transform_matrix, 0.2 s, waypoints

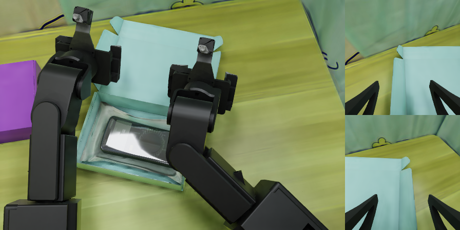R 470 -120 110, 74 -36 -57, -42 -91 4, 76. L 568 75 121, 74 -35 -57, -43 -91 0, 75. Camera 106 25 775, 40 -9 -91, -21 -98 0
right matrix: 0.531 -0.419 0.737 0.470 -0.210 -0.907 -0.364 -0.120 0.821 0.038 -0.570 0.110; gripper: 0.076
left matrix: 0.515 -0.425 0.744 0.568 -0.239 -0.905 -0.352 0.075 0.823 0.003 -0.568 0.121; gripper: 0.075

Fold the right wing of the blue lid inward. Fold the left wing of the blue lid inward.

right matrix: 0.525 -0.424 0.738 0.474 -0.228 -0.905 -0.358 -0.118 0.820 0.020 -0.572 0.115
left matrix: 0.517 -0.429 0.741 0.562 -0.255 -0.903 -0.345 0.073 0.817 -0.010 -0.576 0.116
